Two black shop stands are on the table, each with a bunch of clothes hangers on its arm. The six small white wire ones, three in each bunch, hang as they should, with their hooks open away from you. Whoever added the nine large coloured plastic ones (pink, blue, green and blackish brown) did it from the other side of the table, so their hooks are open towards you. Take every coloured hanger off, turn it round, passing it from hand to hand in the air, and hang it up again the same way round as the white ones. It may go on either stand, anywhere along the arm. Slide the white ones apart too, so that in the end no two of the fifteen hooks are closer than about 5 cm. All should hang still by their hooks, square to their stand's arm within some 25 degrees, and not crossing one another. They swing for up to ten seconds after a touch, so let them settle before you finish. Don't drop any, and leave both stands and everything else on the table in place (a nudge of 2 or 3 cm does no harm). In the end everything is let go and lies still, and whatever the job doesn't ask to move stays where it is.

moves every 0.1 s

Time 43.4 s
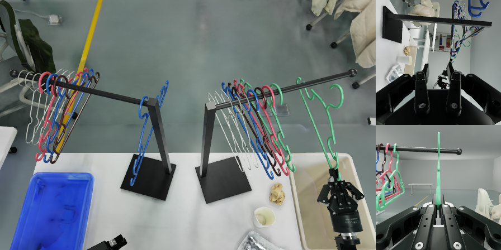C562 R607694316490476596599499510006e608691198 L450723271583506556499599490039e379684189

R504487526507500500495
R503493528505501500495
R501500527504500501495
R501504525503500501495
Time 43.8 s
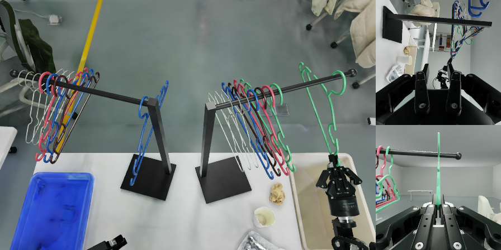C562 R608693326490470595599498510006e606697208 L450723271583506556499599490039e379684189

R501504515
R500505511
R500510510
R500511510
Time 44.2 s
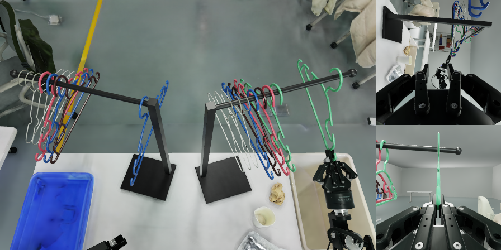C562 R608696331490469595600499510006e603701214 L450723271583506556499599490039e379684189

R500506507501500501495
R500505504
R500506503
R500507503501500500495
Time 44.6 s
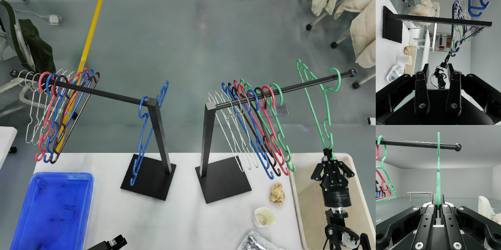C562 R609699333491468594600499510006e601703216 L450723271583506556499599490039e379684189

R499506502
R499505502
R499505502
R500505502501500500495
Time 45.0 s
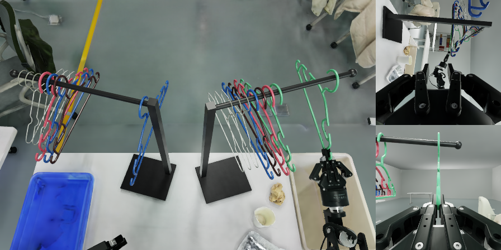C562 R608701333490467594600499510006e600704218 L450723271583506556499599490039e379684189

R500503501
hold
hold
hold
R499503502501499501495
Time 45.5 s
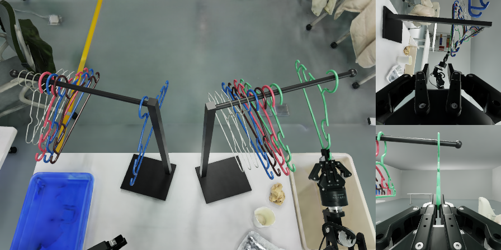C562 R608702334490466594599499510006e599705219 L450723271583506556499599490039e379684189

R498507505
R499508504
R500506501
R500504500500500500517
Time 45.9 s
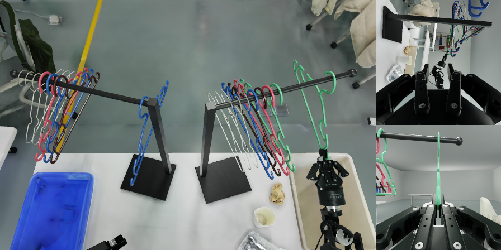C562 R608704335490466593599500511007e597706221 L450723271583506556499599490039e379684189

R500502500500500500517
R500500500500500500514
hold
hold
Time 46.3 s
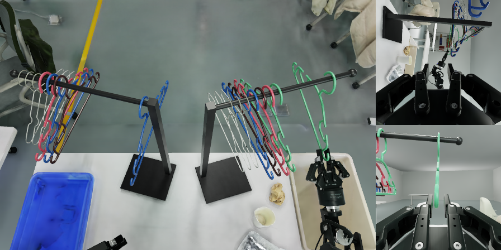C562 R608705335490466593599500511022e597706221 L450723271583506556499599490039e379684189

hold
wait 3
R500502495
R501504491
R504508479
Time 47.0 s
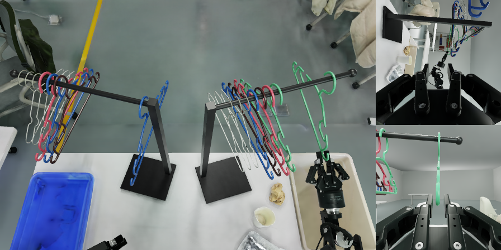C562 R608706332490466593599500511022e598706219 L450723271583506556499599490039e379684189

R506511470
R504510479
R488504486501497500500
R473496486503495500500
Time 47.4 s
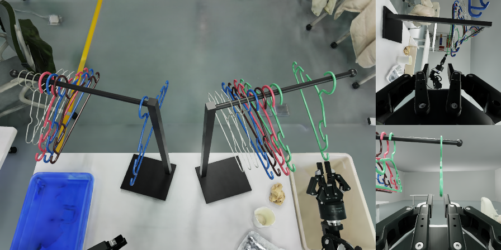C562 R606708324488464593599500513022e599707212 L450723271583506556499599490039e379684189

R469498484502494501500
R468498484502493501500
R468497485503493501500
R471497487503494501500
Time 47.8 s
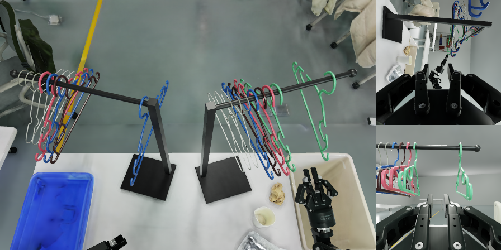C562 R593706318480461590598500522022e598708207 L450723271583506556499599490039e379684189

R478498490502496500500
R482498492502496500500e493507493
R484498493502496501500e492508495
R487499494502497501500
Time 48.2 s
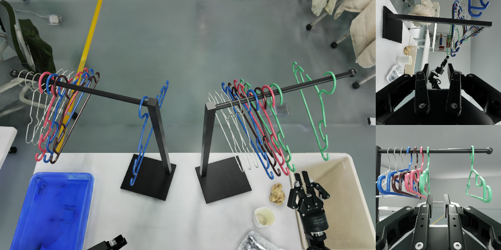C562 R586705315475458587596500528022e596709204 L450723271583506556499599490039e379684189

R489499496
R492499497501498500500
R493499497
R494500497501499501500
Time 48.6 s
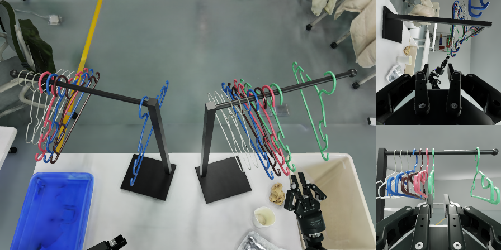C562 R583705314473457586595500530022e596710204 L450723271583506556499599490039e379684189

R493500497e494505498
R493500497501498500500
R495499497
R498499499
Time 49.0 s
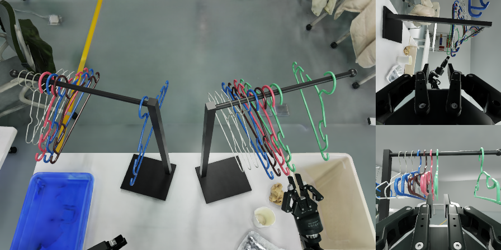C562 R580705313472456585595500532022e595711203 L450723271583506556499599490039e379684189

hold
hold
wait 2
R498498503
R497496507
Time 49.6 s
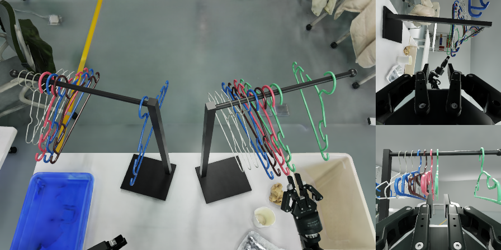C562 R580704314472456585595500531022e595711204 L450723271583506556499599490039e379684189

R495492512
R494492514
R494492513
R496495509
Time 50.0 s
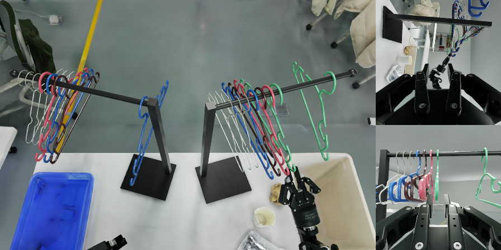C562 R578701318472456585595500531022e594712207 L450723271583506556499599490039e379684189

R497496507
R498497507
R498497506
R498498506
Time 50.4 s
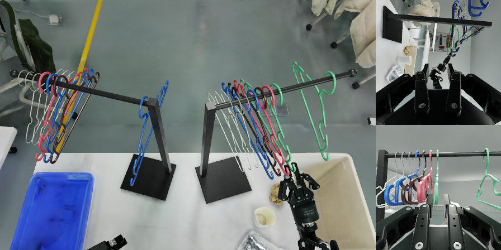C562 R577700321472456585595500531022e594712209 L450723271583506556499599490039e379684189

R497498506
R497497506
R498497505
R499499503500500501478
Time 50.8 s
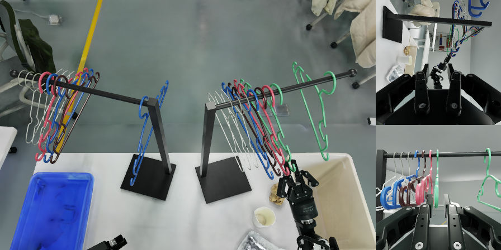C562 R577699323472456585595500531017e594712210 L450723271583506556499599490039e379684189

R499500501500500501478
R499501501500500500489
R500500501500500500495
R500500500500500500495
R500501500500500500495
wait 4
R501497498499500500495
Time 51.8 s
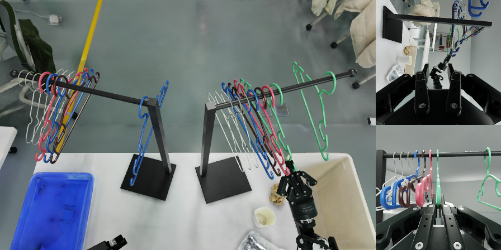C562 R576699323472456585595500531006e594711210 L450723271583506556499599490039e379684189

R502493497497500499495
R505485494495500498495
R507480491494500497495
R506475493493500497495
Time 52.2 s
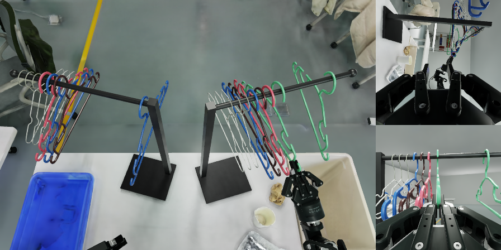C562 R578693321472463589595502531006e599706206 L450723271583506556499599490039e379684189

R505473496493500497495
R502472501494499497495
R501473506493499496495
R499476512493500496495
